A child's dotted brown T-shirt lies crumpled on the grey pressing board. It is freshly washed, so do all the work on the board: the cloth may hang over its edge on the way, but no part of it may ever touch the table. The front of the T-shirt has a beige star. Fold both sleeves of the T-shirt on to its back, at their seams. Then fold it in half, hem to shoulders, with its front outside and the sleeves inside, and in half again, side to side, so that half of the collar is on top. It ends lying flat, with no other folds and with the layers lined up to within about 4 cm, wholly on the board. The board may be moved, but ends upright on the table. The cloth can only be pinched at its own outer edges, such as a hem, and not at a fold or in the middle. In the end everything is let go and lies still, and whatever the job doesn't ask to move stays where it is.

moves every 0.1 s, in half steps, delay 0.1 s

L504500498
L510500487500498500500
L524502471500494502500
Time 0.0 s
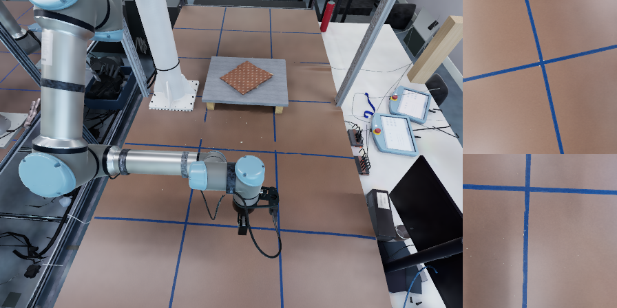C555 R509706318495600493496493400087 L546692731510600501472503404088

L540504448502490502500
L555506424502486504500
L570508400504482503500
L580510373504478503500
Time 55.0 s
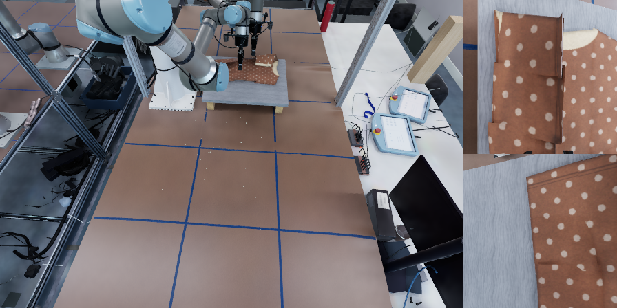C555 R515712543497591460509540591035 L535713581497591459492459409036

hold
hold
hold
hold
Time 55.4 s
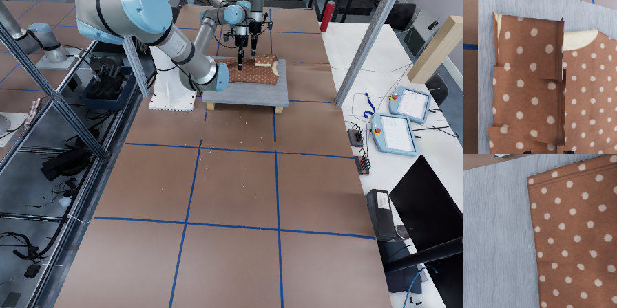C555 R515712543497591460509541591036 L535713581497591459492459409037

hold
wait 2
R500488502 L498488502
R500476502 L500476502
R501464504 L500462502
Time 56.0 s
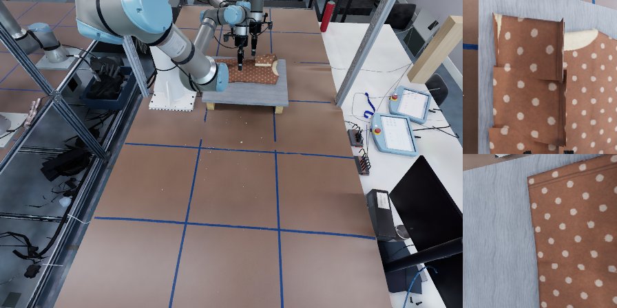C555 R515712543497591459509541591036 L535713581497591459492459409037

R503458506 L501458504
R503464506 L502466504
R503474506 L502476502
R502484504 L502484502
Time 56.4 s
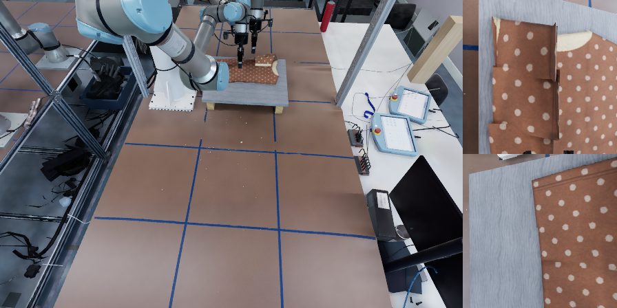C555 R514709543497591459509541591036 L535709581497591459492459409037

R502488504 L502490500
R502492504 L502492500
R502492504 L502494500
R502494504 L502496500
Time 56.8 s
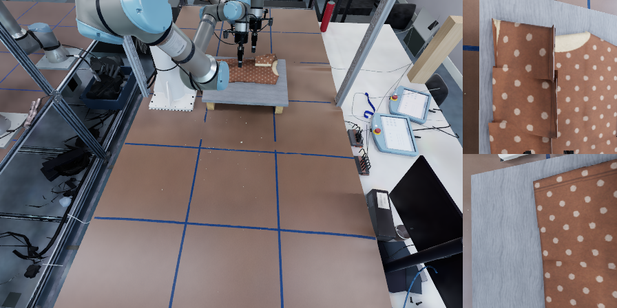C555 R515708543497591459509541591036 L535708582497591459492459409037

R502496502
hold
hold
hold
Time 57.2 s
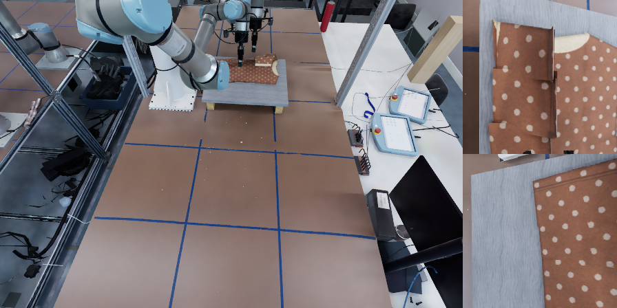C555 R515707543497591460509541591036 L536708582497591459492459409037

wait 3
R500500500500504498500
R500500500499508496500
R502500500499514494500
R502498498501520492500
R504498498500526488500
R506496497500532486500
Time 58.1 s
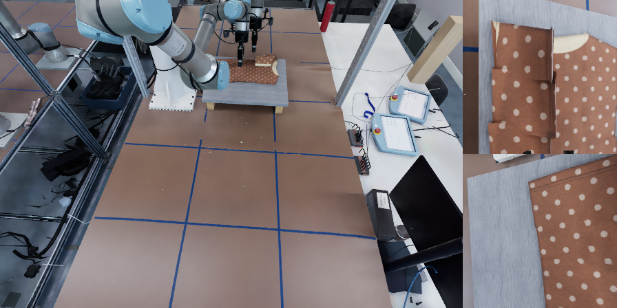C555 R515707543497591460514540590036 L536708581497591459492459409037

R505496495500540484500
R505498493502546482500
R507496493501550480500
R507496491501556478500
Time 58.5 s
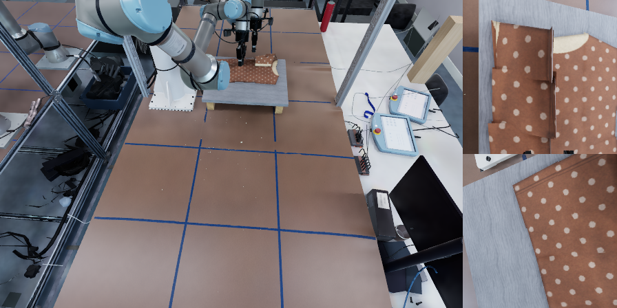C555 R516706543497592461531538587036 L536708581497591459492459409037

R507494491501560476500
R509494491501564476500
R509494491501568474500
R509494491503572473500
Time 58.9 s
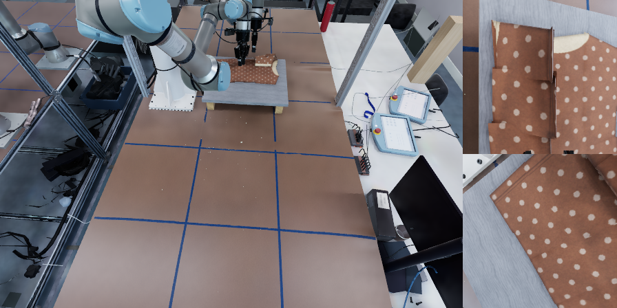C555 R516705542496593462555533577036 L536708582497591459492459409037

R509492491502576471500
R509492491502580471500
R509492491502582469500
R509490491502586469500
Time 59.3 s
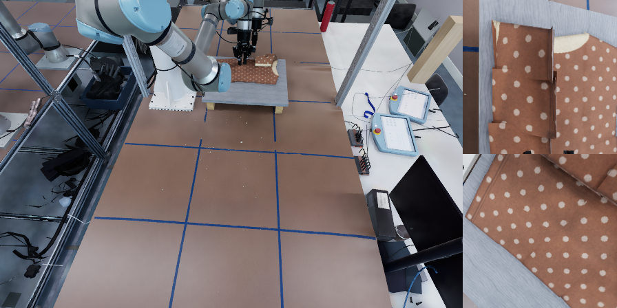C555 R518704542496593464579525556036 L536708582497591459492459409037

R511490491502588469500
R511490491502590469500
R511490491502590469500
R509490491502592471500
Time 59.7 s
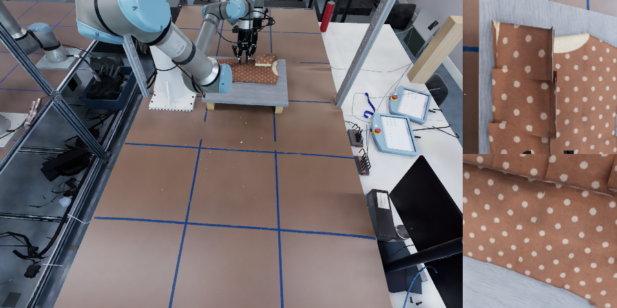C555 R519702541496594467596513523036 L536708582497591459492459409037

R509490491502592471500
R509490491502592471500
R509490491502592471500
R509490491503592473500
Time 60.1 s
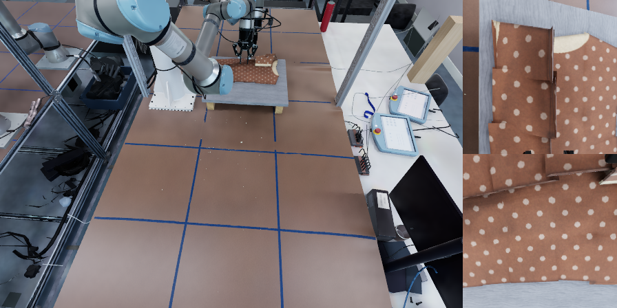C555 R520701540495595470599500485036 L536708582497591459492459409037

R509490491501592474500
R509490491501592476500
R509490493501590476500
R509490493501588478500
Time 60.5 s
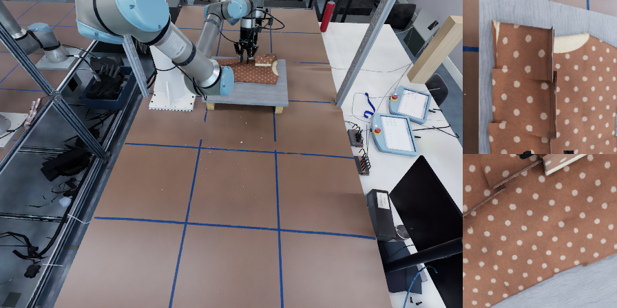C555 R521699540495596473585490449036 L536708582497591459492459409037

R509490493503586477500
R509490493503584479500
R509490493503580479500
R507490493502578482500
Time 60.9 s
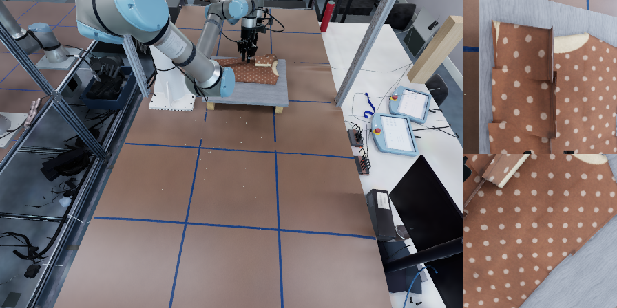C555 R522698539495597476560484422036 L536708582497591459492459409037

R507492493502574482500
R507492493502570484500
R507492493502566486500
R507494493500562488500
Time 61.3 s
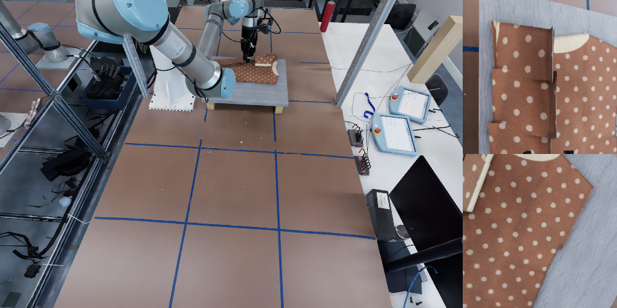C555 R523696539495598478531481407036 L536708582497591459492459409037

R505494493500556488500
R505494493501550490500
R503496496501544490500
R503496496501538492500
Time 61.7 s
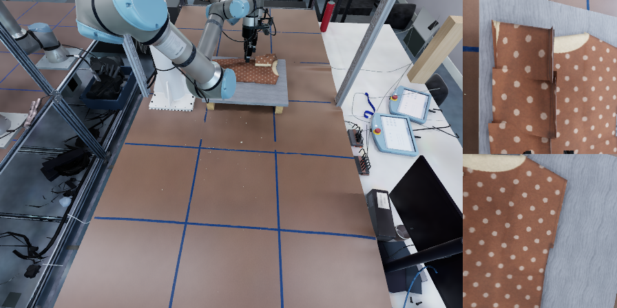C555 R524695538495598480507481402036 L536708582497591459492459409037

R503498496501532494500
R503498496501526496500
R501500496499518496500
R501502496500512498500
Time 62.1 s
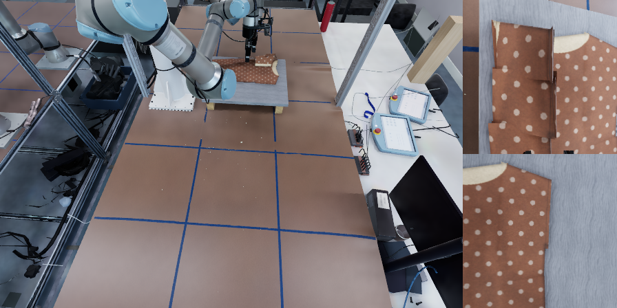C555 R524694538495598481493481402036 L536708582497591459492459409037

R501502496500506498500
R501502496
R501502496
hold
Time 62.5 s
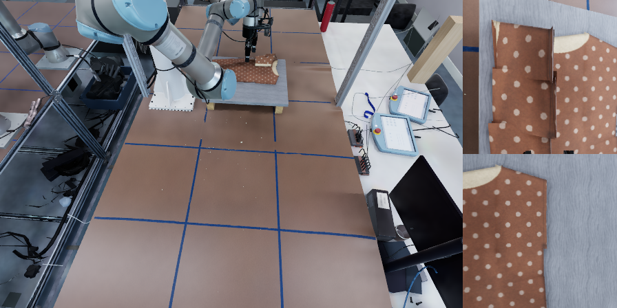C555 R524694538496598482489481402036 L536708582497591459492459409037

hold
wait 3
R500502502500496502500
R500502502500492502500
R500504502501486504500
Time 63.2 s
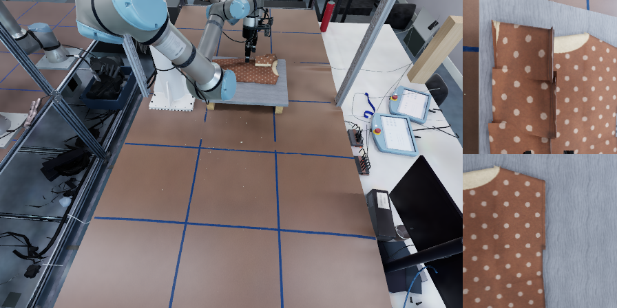C555 R524695537496598482489481402036 L536708582497591459492459409037

R502506500502480504500
R502508500503474506500
R502508500503468506500
R504512498503464508500
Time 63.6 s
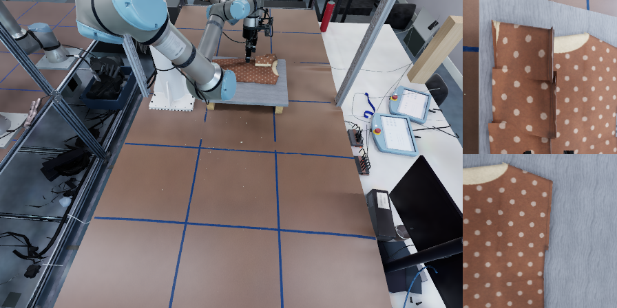C555 R524695537496598482497482402036 L536708582497591459492459409037

R504512498505458507500
R506514497505452509500
R506516497505446509500
R506518497505442509500
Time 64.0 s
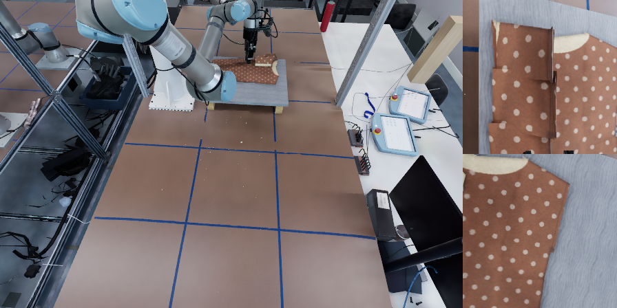C555 R525696537496598483515484402036 L536708582497591459492459409037

R506518497505438509500
R508520497506434511500
R507522495507430511500
R507522495507426511500
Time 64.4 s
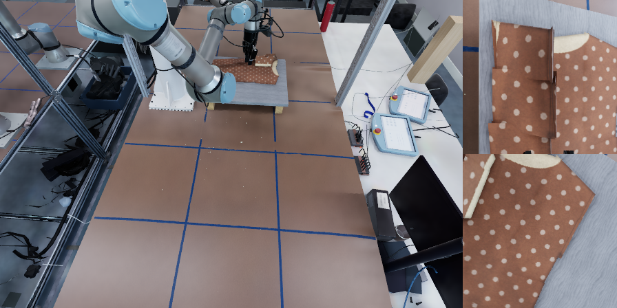C555 R526698537496599484540487409036 L536708582497591459492459409037

R509522495507422511500
R509524495507420511500
R509524495507416511500
R509524495507414511500
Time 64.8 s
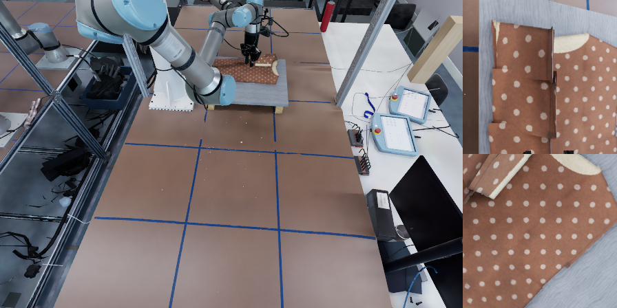C555 R527701536496599486567492427036 L536708582497591459492459409037

R509524495507412511500
R509524495507412509500
R509524495507410509500
R509526493507410509500
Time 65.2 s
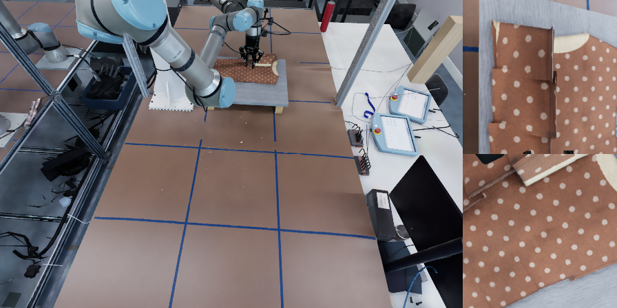C555 R528704536497599488590498456036 L536708582497591459492459409037

R509526493507408509500
R509526493507408509500
R509524493507408507500
R509524495507408507500
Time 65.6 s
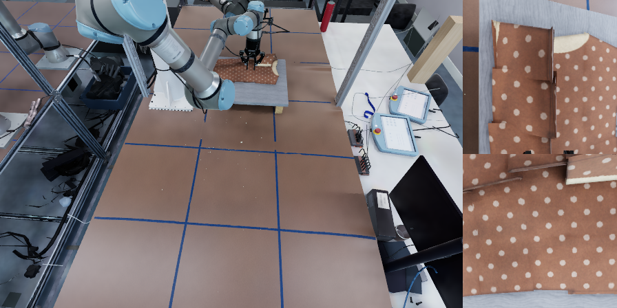C555 R529707535497599490600502493036 L536708582497591459492459409037

R509524495507408507500
R509524495507410505500
R509524493507412505500
R507522493507414505500
